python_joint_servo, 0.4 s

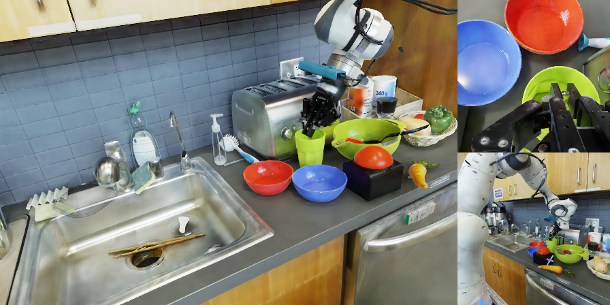R joints -1 24 -6 -109 45 125 51, 629 47 123, 7 55 -83, 99 3 10, 13. Camera -25 587 481, 83 -36 -43, -45 -89 -12
arm.servo_j([-0.011, 0.421, -0.107, -1.908, 0.781, 2.178, 0.886])
arm.gripper.move(0.013)

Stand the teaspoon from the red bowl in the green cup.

arm.servo_j([-0.010, 0.418, -0.107, -1.915, 0.781, 2.178, 0.887])
arm.gripper.move(0.027)
